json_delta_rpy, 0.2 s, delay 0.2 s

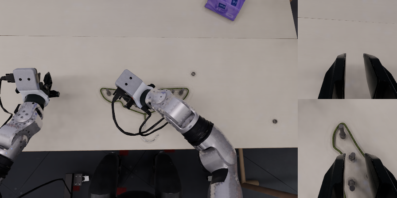R 331 87 80, 28 60 -74, 91 -42 0, 24. L 339 334 93, 85 21 -48, 24 -97 0, 22. Camera 151 24 719, 26 -1 -97, 15 -99 5

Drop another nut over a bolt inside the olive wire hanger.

{"right": {"position": {"x": -0.1, "y": -26.3, "z": 3.3}, "rotation": {"roll": -0.2, "pitch": 0.3, "yaw": -5.3}, "grip": 0.30}}
